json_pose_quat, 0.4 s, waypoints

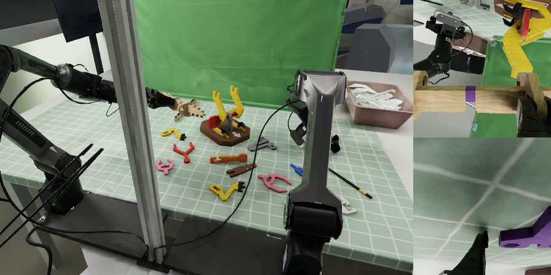R 483 -390 16, 28 -60 -75, 90 43 -1, 82. L 278 117 191, 59 -72 -37, 69 69 -23, 8. Camera -390 -207 531, 81 25 -54, 29 -96 0
{"right": {"position": [0.483, -0.390, 0.016], "rotation": [0.297, 0.498, 0.792, -0.193], "gripper": 0.082}, "left": {"position": [0.278, 0.117, 0.191], "rotation": [0.472, 0.256, 0.788, -0.300], "gripper": 0.008}}

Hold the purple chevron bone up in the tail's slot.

{"right": {"position": [0.485, -0.393, 0.015], "rotation": [0.301, 0.501, 0.789, -0.189]}, "left": {"rotation": [0.472, 0.256, 0.789, -0.300], "gripper": 0.000}}
